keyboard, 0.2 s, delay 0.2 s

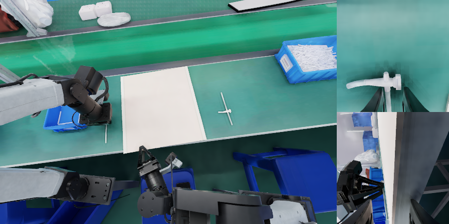R -113 550 97, -41 14 90, 6 99 -13, 37. L -267 539 211, 1 100 3, 99 -1 12, 20. Camera 556, -4 91 42, 100 5 0

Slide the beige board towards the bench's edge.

R> a2 f16 s5 q1 l1 x22 L> f8 z24
